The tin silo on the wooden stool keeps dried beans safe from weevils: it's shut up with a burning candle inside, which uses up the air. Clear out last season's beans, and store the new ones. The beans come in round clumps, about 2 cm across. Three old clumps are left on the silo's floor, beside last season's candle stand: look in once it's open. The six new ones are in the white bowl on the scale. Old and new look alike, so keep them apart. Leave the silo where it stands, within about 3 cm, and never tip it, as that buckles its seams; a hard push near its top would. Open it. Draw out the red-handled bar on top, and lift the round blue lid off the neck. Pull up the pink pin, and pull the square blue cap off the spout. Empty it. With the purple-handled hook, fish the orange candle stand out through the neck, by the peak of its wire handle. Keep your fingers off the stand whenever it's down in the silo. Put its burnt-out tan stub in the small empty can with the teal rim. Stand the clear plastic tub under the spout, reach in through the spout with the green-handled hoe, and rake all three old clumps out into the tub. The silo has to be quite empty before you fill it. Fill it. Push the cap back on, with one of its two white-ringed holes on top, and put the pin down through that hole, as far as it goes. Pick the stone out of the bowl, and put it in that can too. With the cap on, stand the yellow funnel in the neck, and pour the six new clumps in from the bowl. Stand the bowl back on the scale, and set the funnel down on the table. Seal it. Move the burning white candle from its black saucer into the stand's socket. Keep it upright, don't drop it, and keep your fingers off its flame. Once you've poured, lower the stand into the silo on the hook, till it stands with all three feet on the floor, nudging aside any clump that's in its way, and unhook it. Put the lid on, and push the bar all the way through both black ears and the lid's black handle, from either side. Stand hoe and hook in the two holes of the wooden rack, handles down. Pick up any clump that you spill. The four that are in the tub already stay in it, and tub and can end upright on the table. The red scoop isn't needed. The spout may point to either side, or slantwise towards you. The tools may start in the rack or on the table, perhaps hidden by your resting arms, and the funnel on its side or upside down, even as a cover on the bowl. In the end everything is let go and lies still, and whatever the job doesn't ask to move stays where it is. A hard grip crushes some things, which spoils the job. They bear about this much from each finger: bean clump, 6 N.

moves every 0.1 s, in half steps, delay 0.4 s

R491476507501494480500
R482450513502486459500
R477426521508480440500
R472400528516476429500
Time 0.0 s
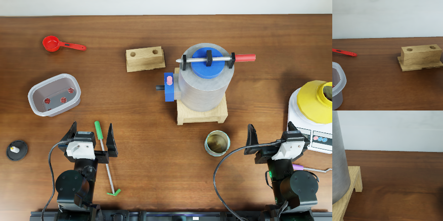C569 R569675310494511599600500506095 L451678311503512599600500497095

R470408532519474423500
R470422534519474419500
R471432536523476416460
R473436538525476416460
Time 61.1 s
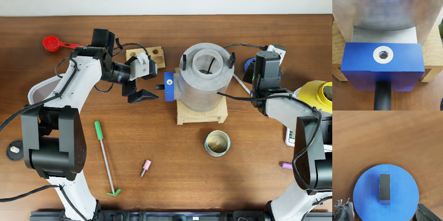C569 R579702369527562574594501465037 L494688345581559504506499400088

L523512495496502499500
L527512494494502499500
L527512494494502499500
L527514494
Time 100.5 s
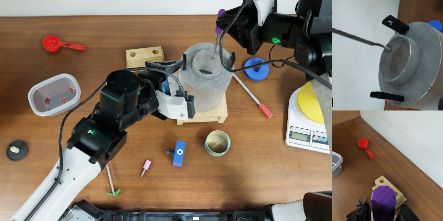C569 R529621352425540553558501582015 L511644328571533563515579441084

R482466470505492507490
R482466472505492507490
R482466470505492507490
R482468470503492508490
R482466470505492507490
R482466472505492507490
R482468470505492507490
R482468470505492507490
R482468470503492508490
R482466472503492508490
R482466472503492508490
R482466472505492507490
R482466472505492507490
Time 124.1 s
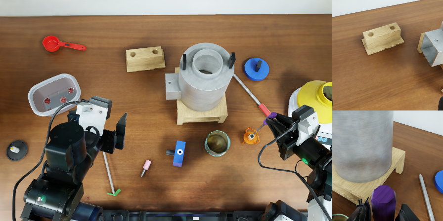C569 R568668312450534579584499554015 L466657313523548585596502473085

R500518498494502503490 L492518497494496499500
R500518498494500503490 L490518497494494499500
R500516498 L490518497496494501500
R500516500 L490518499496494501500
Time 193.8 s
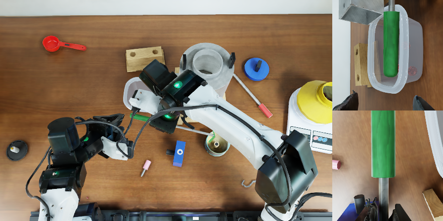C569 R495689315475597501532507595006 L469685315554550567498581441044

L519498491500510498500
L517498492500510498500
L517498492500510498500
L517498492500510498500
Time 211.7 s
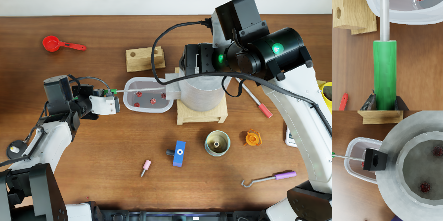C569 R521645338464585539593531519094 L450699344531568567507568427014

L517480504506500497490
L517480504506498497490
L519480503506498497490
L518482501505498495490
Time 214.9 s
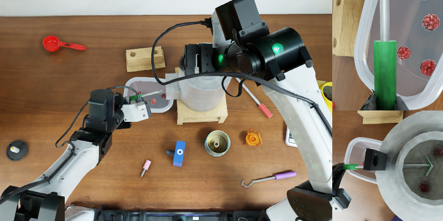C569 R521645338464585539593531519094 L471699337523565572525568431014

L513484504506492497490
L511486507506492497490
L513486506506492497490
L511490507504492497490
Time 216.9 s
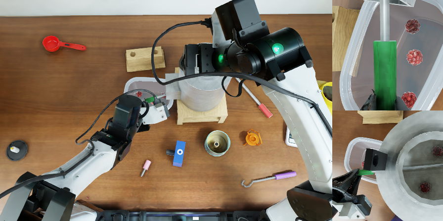C569 R521645338464585539593531519094 L482701336520565574532567433014

L503468522510496501490
L503470522508496501490
L503470520508498499490
L503470522508498499490
L503470520508498499490
L503470520508498499490
L503470520508498499490
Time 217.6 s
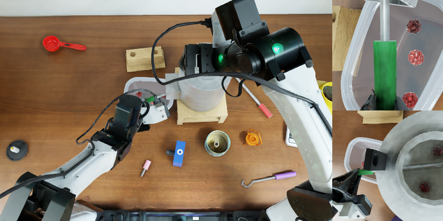C569 R521645338464585539593531519094 L482700336520564574533567433014

L503470520508496499490
L503470520508496499490
L503470520508498499490
L503470520508498499490
L503470520508498499490
L503470520508498501490
L503470520508498501490
L503470520508498501490
L503470520508498501490
L503470520508498499490
L502476516508498499490
L502480514506498501490
L502480512506498501490
L502480512506498499490
L502480512
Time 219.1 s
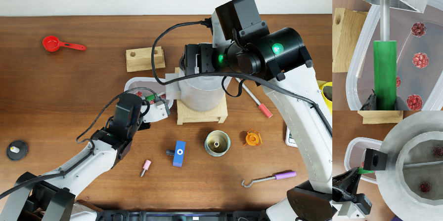C569 R521645338464585539593531519094 L482699337520563575533567434014

L502480512
L502480512
L502480512
L502480512
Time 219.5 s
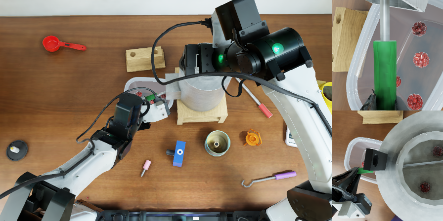C569 R521645338464585539593531519094 L482699337519563575533568434014

L502482512
L501486508
L501492504
L501494504
L500494502
L515492506500500498490
L530490510499502494490
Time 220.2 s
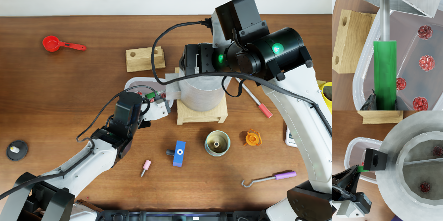C569 R521645338464585539593531519094 L483697338519562576534569435014

L527492508
L514502502
L504506497495498505490
L502506498494498513490
L502502502492498517490
L499500504495500521490
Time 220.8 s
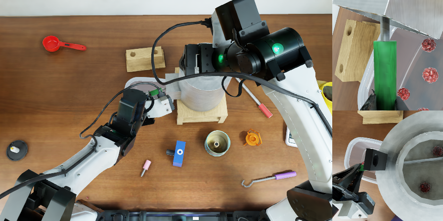C569 R521645338464585539593531519094 L486695340521561576535568436014

L499500504495500523490
L500502502495502525490
L500502502495502525490
L500502502495504525490
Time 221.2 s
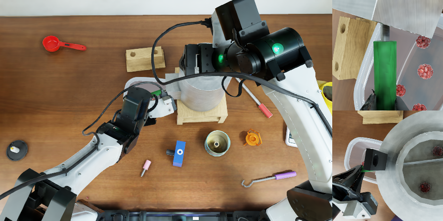C569 R521645338464585539593531519094 L486696339516566573531567433014

L500502502497504519490
L500502502500504512490
L500502500499502508490
L500504500499502506490
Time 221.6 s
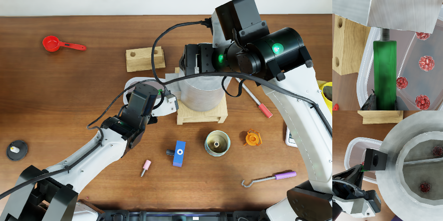C569 R521645338464585539593531519094 L486696339509570571524568430014

L494504499501510504490
L488504498501520504490
L484506498500526502490
L481510495498532500490
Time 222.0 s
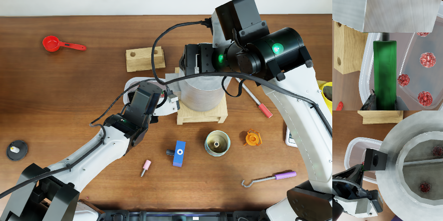C569 R521645338464585539593531519094 L486695339507570571521568430014

L479512495496534501490
L479512495496536501490
L483512496498538500490
L486512498498538500490
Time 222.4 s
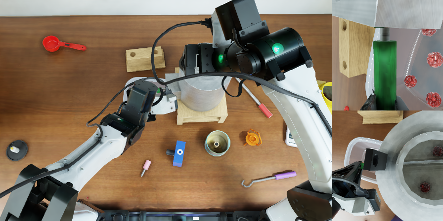C569 R521645338464585539593531519094 L485694341511569572517570430014

L490512501498538500490
L491512507496538501490
L494512515496540501490
L495508521498540500490
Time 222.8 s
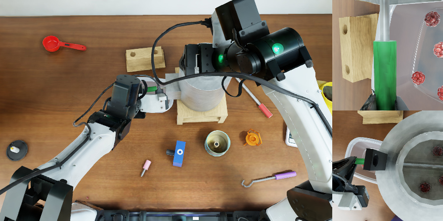C569 R521645338464585539593531519094 L480694344521569569507569428014

L497502525500540500490
L497502525502540498490
L496504527502538498490
L494504527500538498490
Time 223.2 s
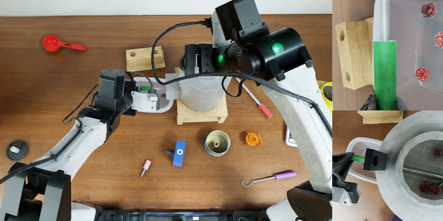C569 R521645338464585539593531519094 L477696347531570564496568427014

L494504527500536498490
L493502525502534498490
L495502519502530498490
L497502508502522498490
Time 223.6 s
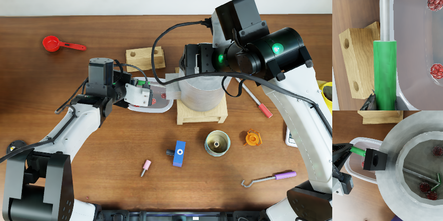C569 R521645338464585539593531519094 L476696352539571559486568428014

L497502506502518498490
L495504507501514496490
L489506510499514496490
L487508508499512496490
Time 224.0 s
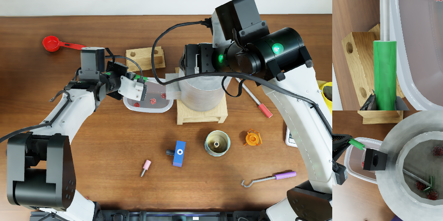C569 R521645338464585539593531519095 L474696357546571553477567430014

L487506510499512496490
L493506505499510496490
L496506501499510496490
L497506496497508496490
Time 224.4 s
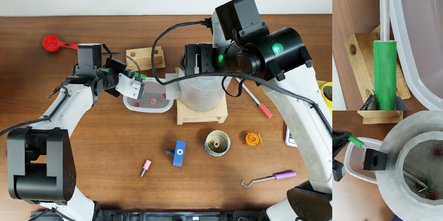C569 R521645338464585539593531519095 L473695359549571551473568432014

L495508497497506496490
L495508497
L495508495
L495508495
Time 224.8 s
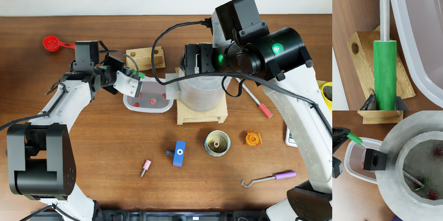C569 R521645338464585539593531519095 L473695360550570550472568433014

L497508496
L495508497
L495508497
L495508497
L495508497
L495508497
L497506496
L499502496
hold
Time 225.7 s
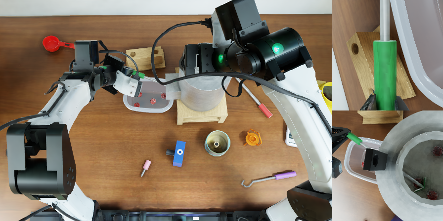C569 R521645338464585539593531519095 L472695360551570550471568433014

hold
hold
hold
hold
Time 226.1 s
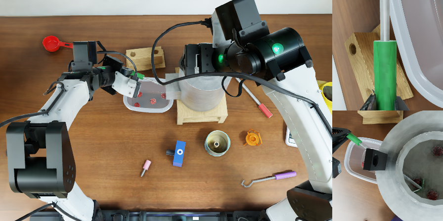C569 R521645338464585539593531519095 L472696360552570549471568433014

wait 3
L496502503500498500490
L491502505
L487502508500496500490
L485502506500494500490
L485500506
L485500506
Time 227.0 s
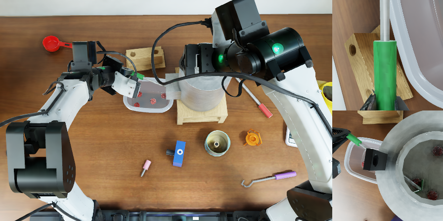C569 R521645338464585539593531519095 L471696360552570549472568433014

L482500504500496500490
L484500504500494500490
L486498504
L486500502500494500490
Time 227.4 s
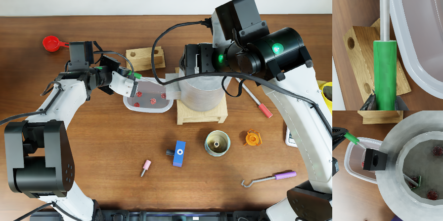C569 R521645338464585539593531519095 L469696360551570550473568432014

L482498503500492502490
L482500503500492502490
L482500503500490502490
L480500501500488500490
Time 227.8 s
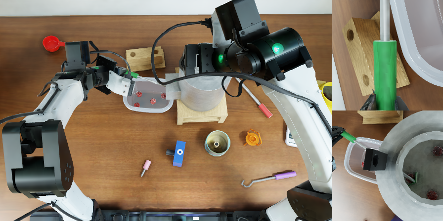C569 R521645338464585539593531519095 L466696361550570551475568431014

L480500501500486500490
L477500495500482502490
L478504489498480502490
L484504484496482501490
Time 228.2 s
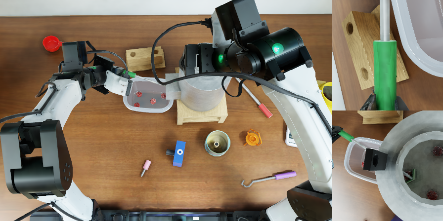C569 R521645338464585539593531519095 L464696361549570552476568431014

L482496484498482502490
L478494485501482504490
L480494485501484504490
L478494485500486502490
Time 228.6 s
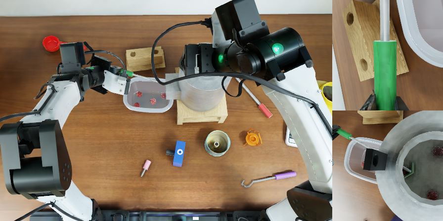C569 R521645338464585539593531519095 L462697361547570554480568429014

L478496485500488502490
L478496487502488502490
L478494489502490502490
L478494489500492502490
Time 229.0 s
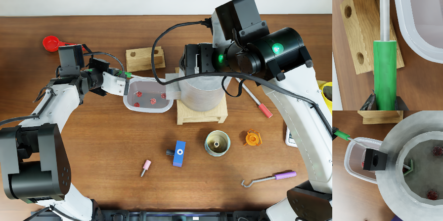C569 R521645338464585539593531519095 L461697360544570556483568428014

L478494489500494502490
L480494489
L480494489
L484492490
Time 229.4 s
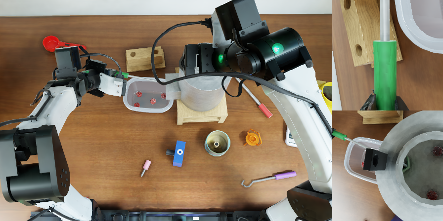C569 R521645338464585539593531519095 L458697360543570557486568428014

L484492490
L485490492
L485490492
L483490494
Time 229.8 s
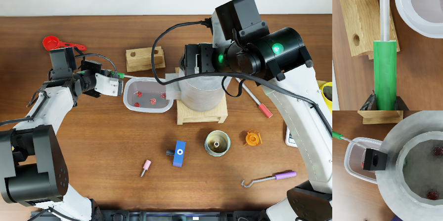C569 R521645338464585539593531519095 L454697359541570558488567427014

L483490496505500505490
L483488496505500505490
L483488496
L479490497
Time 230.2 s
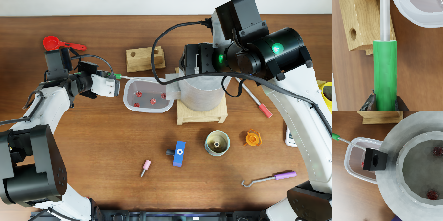C569 R521645338464585539593531519095 L452698359542570558488567427014

L480488499505500505490
L480488501505500505490
L480488501505500505490
L480488503505500505490
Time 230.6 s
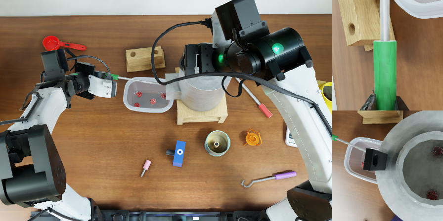C569 R521645338464585539593531519095 L450698358542570558488567427014

L480488503504500497490
L480490503503502492490
L488492504501502492490
L499496504
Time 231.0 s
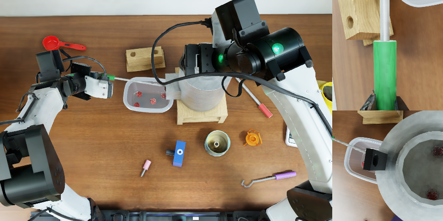C569 R521645338464585539593531519095 L447698358541570558489567427014

L506498503
L504498501
L504498501
hold
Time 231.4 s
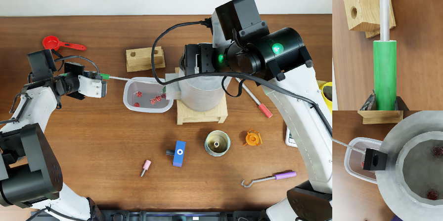C569 R521645338464585539593531519095 L444696358543569558491568427014

hold
hold
hold
hold
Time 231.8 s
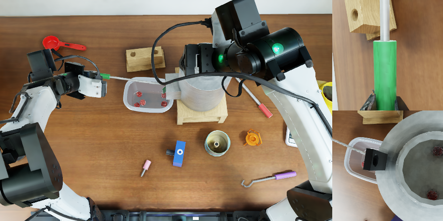C569 R521645338464585539593531519095 L444696358544568558491568427014

hold
L508500499
L514500496500498498490
L517500494
L519502491500494498490
L526504486498494498490
L527506480495494497490
L522500483498494498490
L518494483500492500490
L520494483500492500490
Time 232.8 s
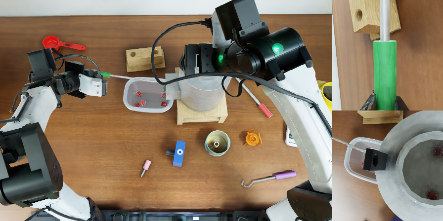C569 R521645338464585539593531519095 L446696359544568559492569428014

L522496481500492498490
L522496481498490498490
L521498479498490498490
L522496481498490498490
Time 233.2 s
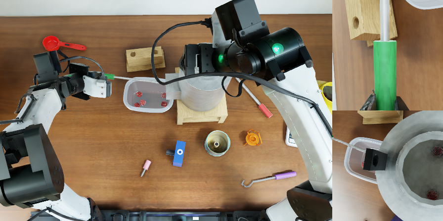C569 R521645338464585539593531519095 L448697358544567559494568427014

L518498481498490498490
L518498481498490498490
L517498479500490498490
L517498477500490498490
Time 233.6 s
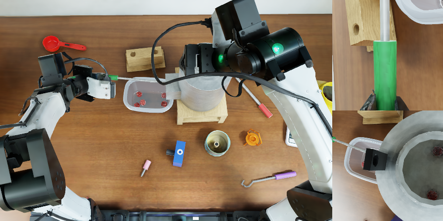C569 R521645338464585539593531519095 L451697356544567560496568427014

L517498477498490498490
L519498477497488496490
L519498477499488496490
L517500477499488496490
